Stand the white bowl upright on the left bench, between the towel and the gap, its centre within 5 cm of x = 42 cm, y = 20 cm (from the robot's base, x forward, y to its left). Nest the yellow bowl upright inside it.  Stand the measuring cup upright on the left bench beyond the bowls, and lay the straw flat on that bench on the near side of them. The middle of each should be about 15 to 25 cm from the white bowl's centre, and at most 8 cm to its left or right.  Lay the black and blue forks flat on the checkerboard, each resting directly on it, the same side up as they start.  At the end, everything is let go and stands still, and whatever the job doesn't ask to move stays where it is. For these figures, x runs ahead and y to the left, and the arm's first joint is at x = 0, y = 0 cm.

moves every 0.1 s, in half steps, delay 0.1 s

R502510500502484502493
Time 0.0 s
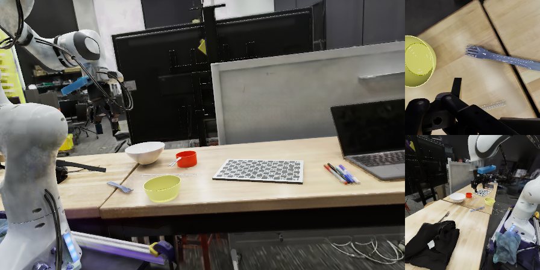C512 R414537477508597476420521556089e385432381

R504520499503468506493
R508528499505454507488
R510532499505448509495
R512532498507446509488
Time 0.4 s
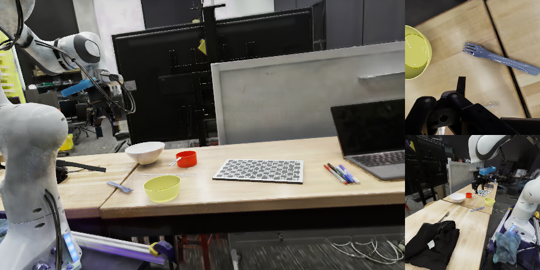C512 R414539477508597478412518544078e385432381

R514530498507444507494
R514528496509444507487
R512528496509442507491
R511526494509442509487
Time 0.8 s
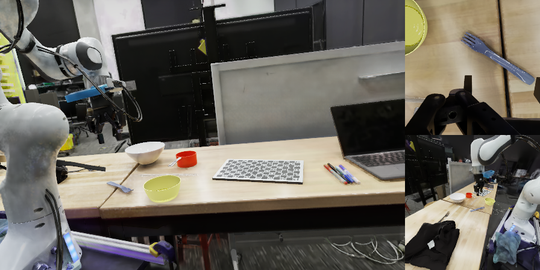C512 R416545477508598482403512520066e387432380

R511526494509442509494
R511526494509442507488
R512526496511442506494
R510526497511442506488
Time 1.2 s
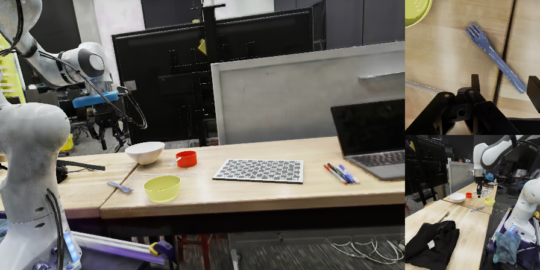C512 R417550477507599487400506493053e389432379

R510526497509444509494
R510526497509444509488
R510526499509444509494
R508524499509446507495
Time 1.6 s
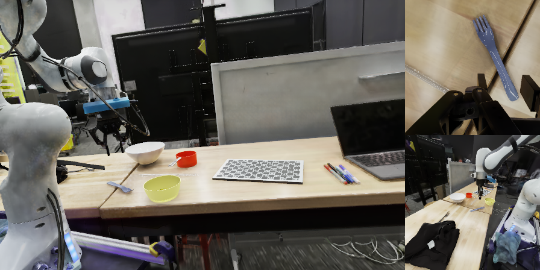C512 R418554476505600492406502466040e391432378

R508522499509450507500
R506520501507458505500
R506518501507462505500
R507518503507462503500
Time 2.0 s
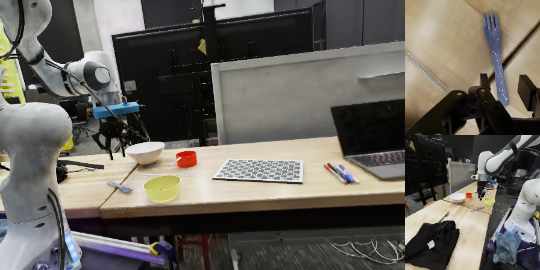C512 R419558476502600496417499444037e394432378

R507520503507464503500
R505516503507470503500
R505510503504480501500
R503504506504488501500
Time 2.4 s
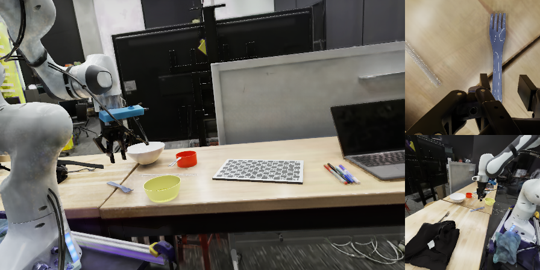C512 R420560475500600498425499434037e395432378

R503502506504492499500
R503500506504494499500
R503500506502494500500
R503500504
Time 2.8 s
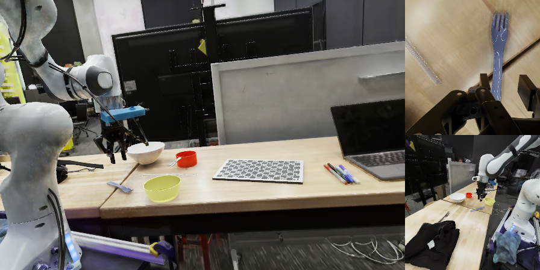C512 R420561476500600499427499431037e396432378

hold
hold
hold
hold
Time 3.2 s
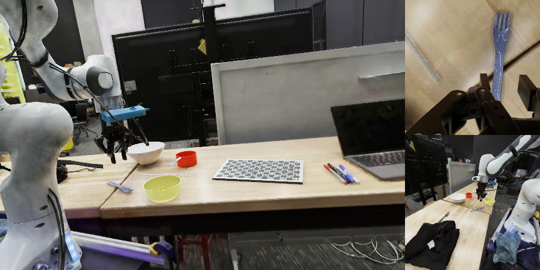C512 R420561476500600499428499430037e397432379

hold
R492524501
R486546500
R480566499
R475578496
R479578497
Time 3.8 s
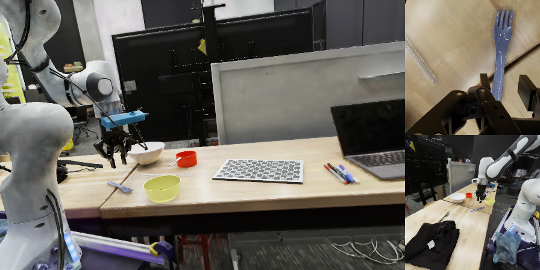C512 R419566476500600500430500429037e397431383

R484570498498506500500
R488558500498506500500
R490538501498508502500
R492530501500508502500
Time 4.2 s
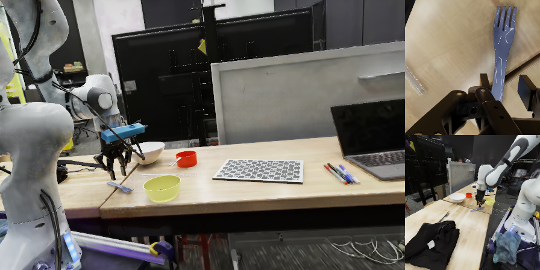C512 R417576476501600500430500428037e399430393

R492526503500508502500
R492524503500508502500
R492524501500508502500
R492522499501508504500
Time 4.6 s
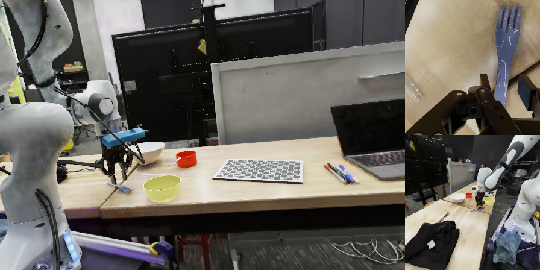C512 R417580476501600500430501428037e399430398

R492522499501508504500
R492522499501506504500
R492516499500506502500
R492510499
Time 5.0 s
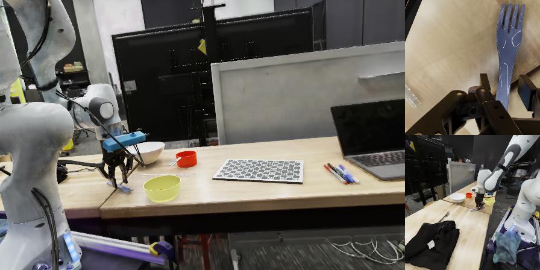C512 R417583476501600500430501429037e400431402

R494506499
R494502499500506502500
R494500499500506502500
R494500499
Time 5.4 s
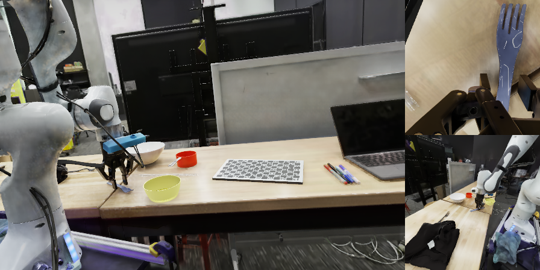C512 R417584476501600500429501429037e400431403

R494500499
R494500499
R494500499
R496498501
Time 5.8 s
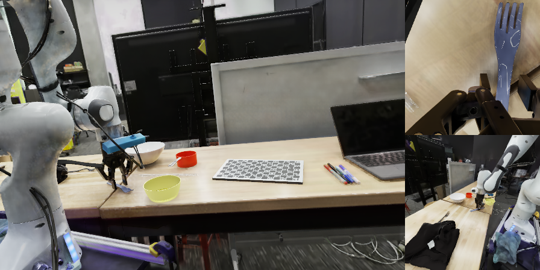C512 R416584476500600500428500431037e400431403

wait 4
R502502500
R502506500
R502510500
R502514500
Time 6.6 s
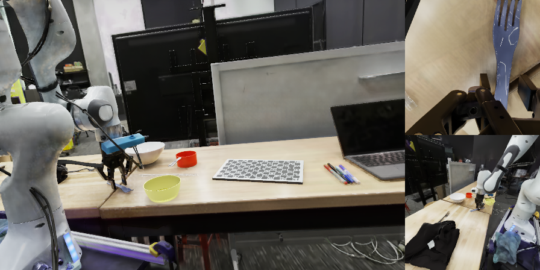C512 R416584476500600500428500431037e400431404

R502518498
R502520500
R502522500
R500522500
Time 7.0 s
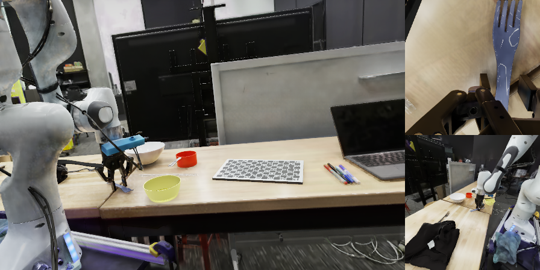C512 R416585476500600501427501431038e400431405

R500500500500500500500
hold
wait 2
R500498500500500500495
R500496500500500500495
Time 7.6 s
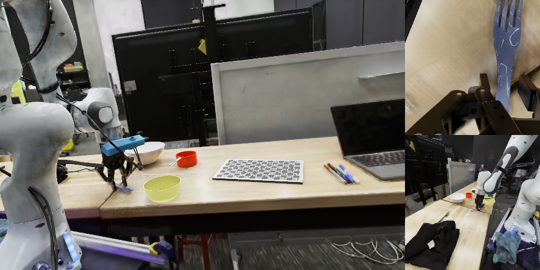C512 R416585476500600501427501432037e400431405

R500496500500500500463
R500498498500500500468
R500498498500500500470
R500498498500500500479
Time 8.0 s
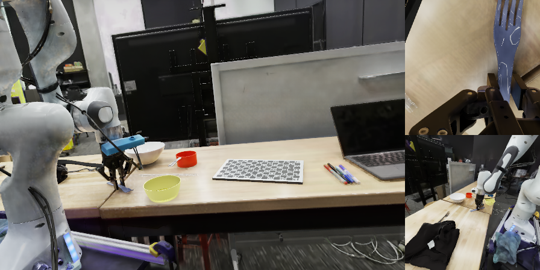C512 R416585476500600501427501432015e400431405

R502500498498500500486
R502500498498500500486
R502500498498500500486
R502500498
R502500498
R502500498
R502500498
R502500498
R502500498
R502500498
R502500498
hold
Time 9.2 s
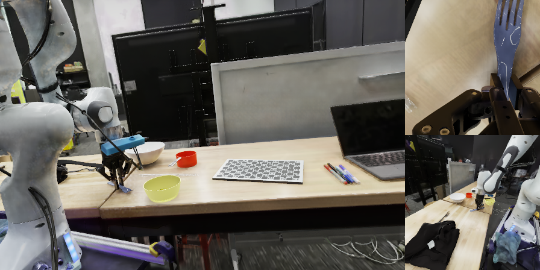C512 R416585476500600501427501432014e400431404

hold
hold
R502474500
R502448502
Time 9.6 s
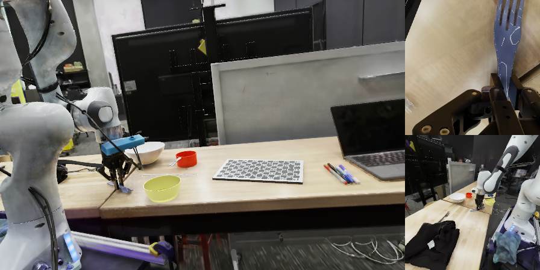C512 R416585476500600500427500432014e400431403

R513424504
R525408506
R551414505506498497490
R569424500506498497490
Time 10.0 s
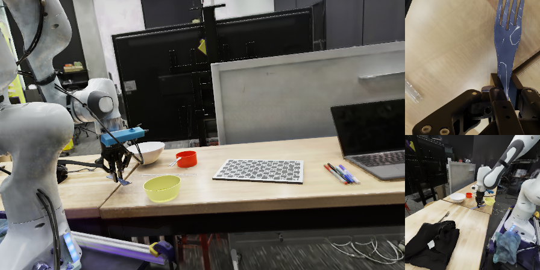C512 R417577476499600498427498432014e399430395

R587446497506496497490
R595462498504494497490
R599476500504492497490
R599484502502492498490
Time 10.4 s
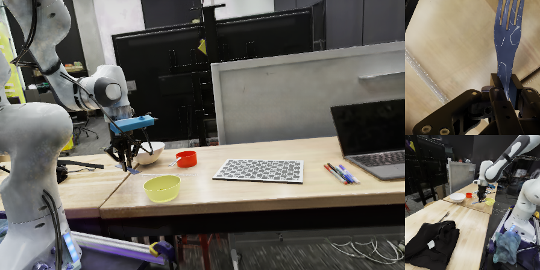C512 R428569475499600500426499433014e399431387

R600492504499492496490
R602498503499492496490
R606504505499492496490
R608510504497492496490
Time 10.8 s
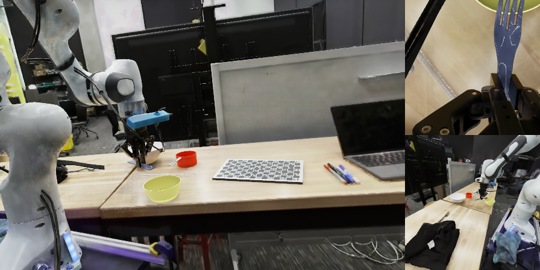C512 R441566474499600502427500432014e401431387

R610512506497492496490
R608514506497492496490
R608514508497492496490
R606514509500492498490
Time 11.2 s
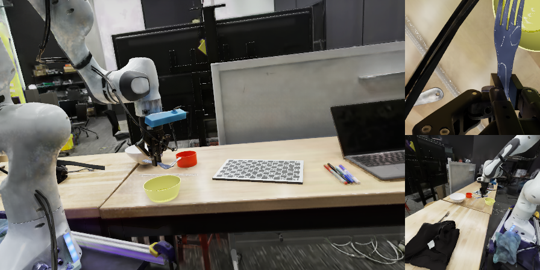C512 R455567473499600501428500431014e404431393

R605516511500494498490
R607516511500494498490
R607516511500494498490
R607516511500494498490
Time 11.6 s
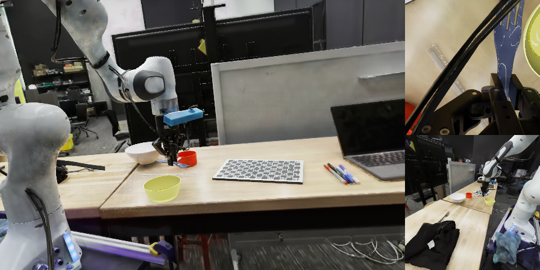C512 R470568473499600501429500429014e408432402

R607516511500494498490
R609516510498494498490
R608518508498492498490
R608518508498492498490
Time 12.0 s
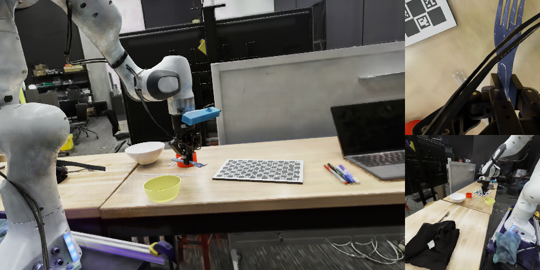C512 R482568473500600501430501429014e411433409

R608518508498494498490
R608518508498494498490
R610520508500494498490
R611520510500494498490
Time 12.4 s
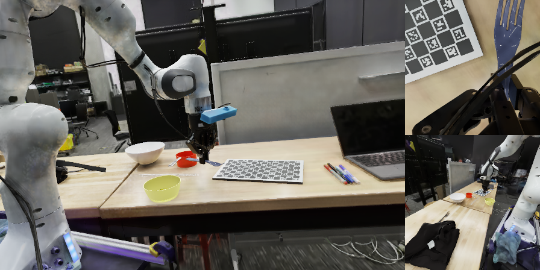C512 R496569472500600501431501428014e416436417

R611522510500494500490
R609524510498492500490
R607528513498492500490
R607532515500494500490
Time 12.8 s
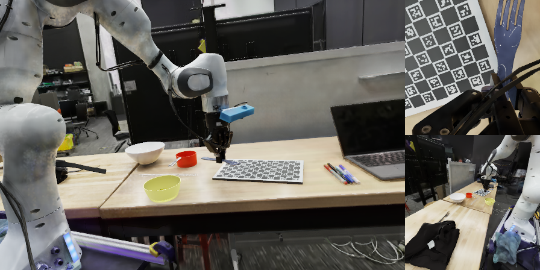C512 R510570471500600501432500427014e422441424

R606536517500494500490
R605540515500494500490
R579536515500494500490
R571540516502494500490
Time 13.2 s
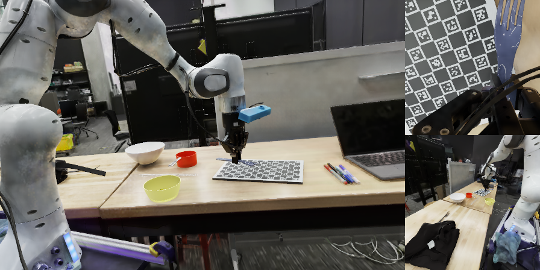C512 R524572471500600500432500426014e429446430

R563542517502494500490
R561542517
R549536515
R539540515
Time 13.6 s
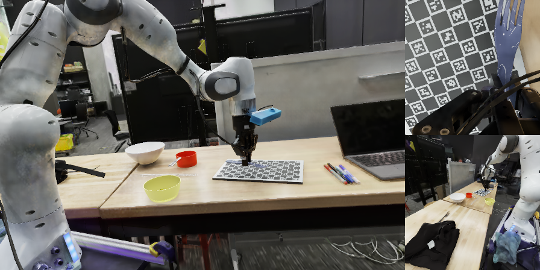C512 R531575471500600500433500426014e434451433

R527542516
R520542515
R518542515
R520540513
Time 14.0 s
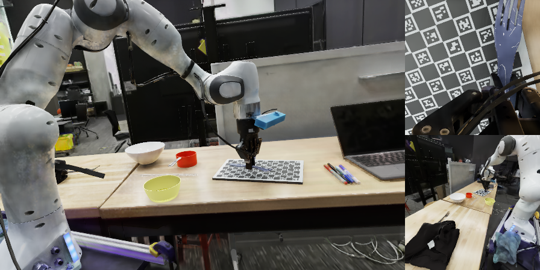C512 R534578471499600499433499425014e437454435

R520538513
R522538513
R522534513504496497490
R520530513506496497490
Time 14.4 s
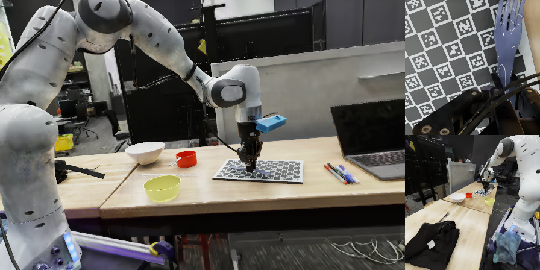C512 R534581471499600499433498425014e438456436

R518526514506496497490
R518522514505498495490
R518520514505498495490
R518520514505498495490
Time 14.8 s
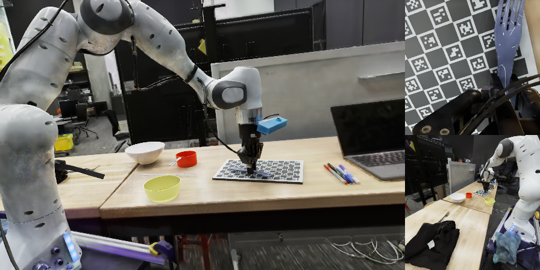C512 R535582471498600499434498425014e439457436

R518520514505498495490
R516518510
R513514506
R507508503
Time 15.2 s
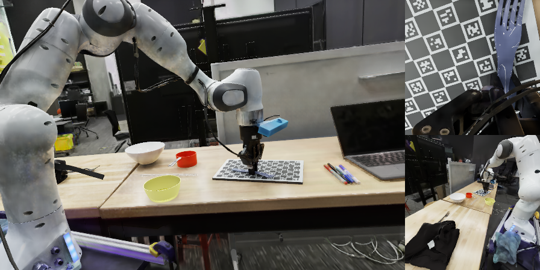C512 R536584472500600501434500425014e440458436

hold
hold
hold
hold
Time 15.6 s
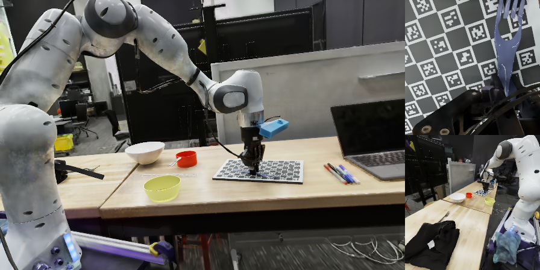C512 R537585473500600501434501425014e441459437

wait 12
R498498498498500500518
R498498498498500500518
R498498498498500500518
R498498498498500500510
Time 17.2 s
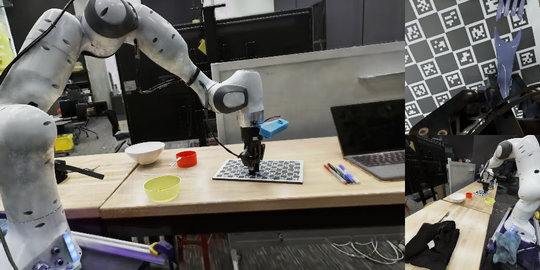C512 R537585473500600501434501425026e441459437

hold
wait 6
R499498496
R499472496
R497448496
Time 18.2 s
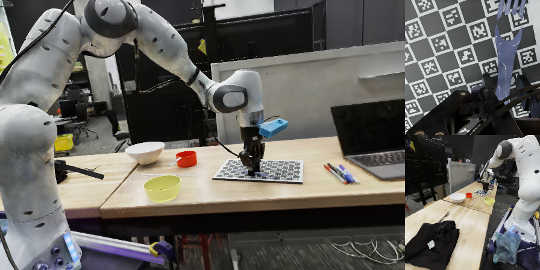C512 R537585473501600501435501424032e440458436

R490424503500502500500
R483408509502506500500
R466412517502512498500
R451420523501518496500
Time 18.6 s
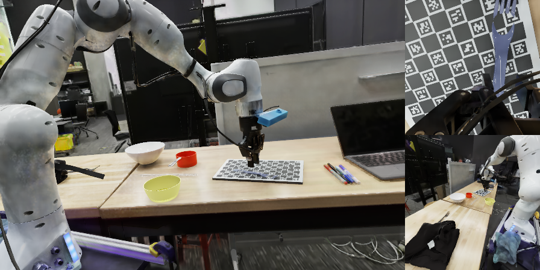C512 R537575474501600500433501425032e437454434

R434442530501522494500
R420458536501524494500
R415474539501526492500
R417484542503526490500
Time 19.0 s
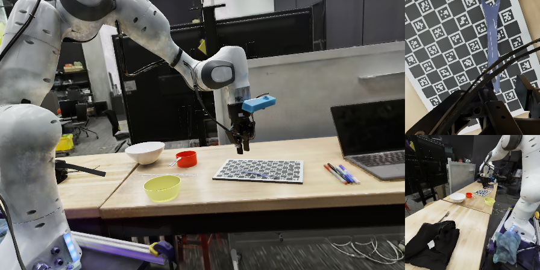C512 R528565479503600500426502433032e429447431

R422492544504526487500
R424494544504526485500
R425494541504526485500
R425492543504524485500
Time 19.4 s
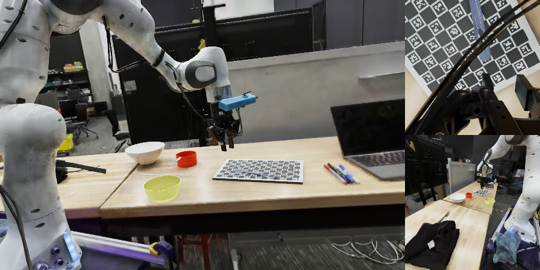C512 R515563486508600499418505443032e422443430

R426492545506524487500
R428490545506524487500
R428490545506526487500
R430490547506526487500
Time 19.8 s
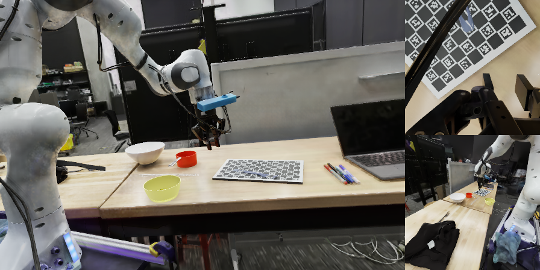C512 R503563493512599497412510454032e416440428

R430490547506526487500
R430490549506526487500
R430490549506524487500
R431490551506524487500
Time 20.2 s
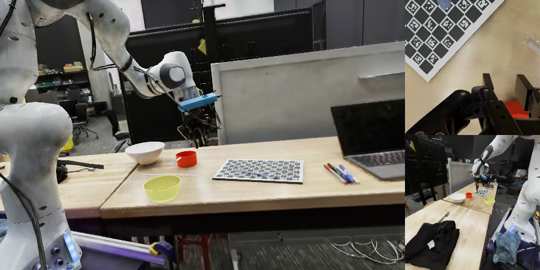C512 R489562501518598495407515467032e411438426

R431490551506524487500
R431492551506526487500
R429492551506526489504
R426492549504526489500
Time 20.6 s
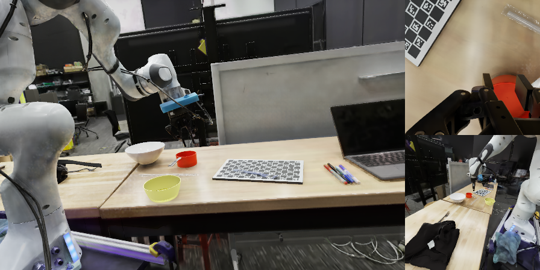C512 R479561508523597494405521478032e407438426

R424490549503524492505
R424488548501524492500
R427486551501526492500
R429486555501526490500
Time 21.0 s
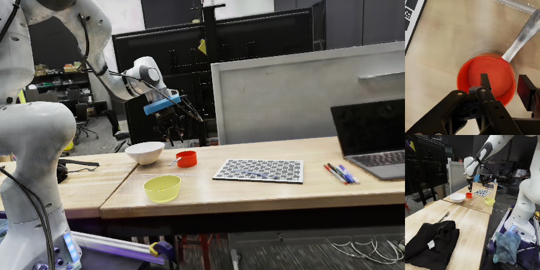C512 R467561515526596493404525491036e404438427

R430486557501526490500
R430490559500526488500
R432494560500526488500
R433496564498526488500
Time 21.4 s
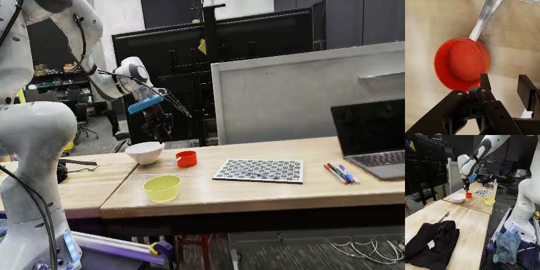C512 R455558521528595490404529504036e400438429

R435500564498526488500
R435500566498524486500
R433502568498524486500
R431502569498526488500
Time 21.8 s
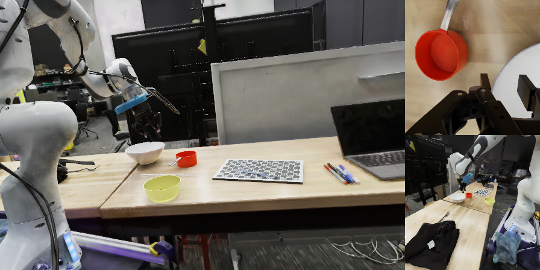C512 R443557528531594487407533516036e397440433

R429502569498526488500
R429502569498526488500
R425504570499526490500
R421506570499526492500
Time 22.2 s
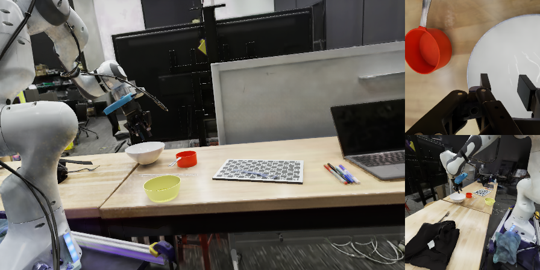C512 R432555535536592483412539528036e392443438

R417510571499528492500
R415510571499528494500
R437514556497520496500
R443516553498518498500
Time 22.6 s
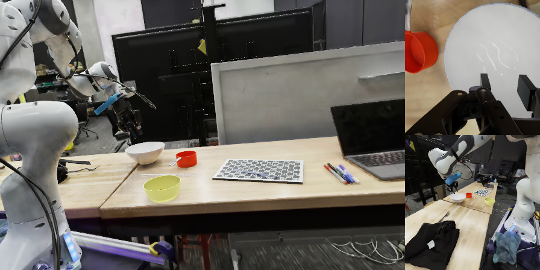C512 R421554542538590479419543539036e387448444

R447516550498518498500
R446514548498518498500
R455514541498512500500
R457516537498510500500
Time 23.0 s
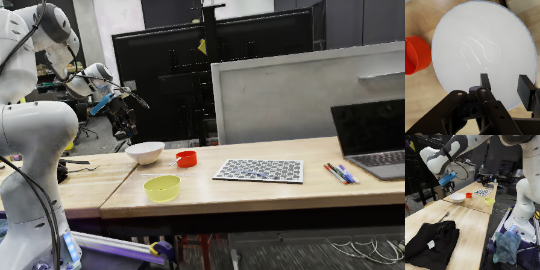C512 R415553547539589476424546545036e384453450

R460518532498510502500
R460518530498510502500
R462518528498510502500
R464518528498508502500
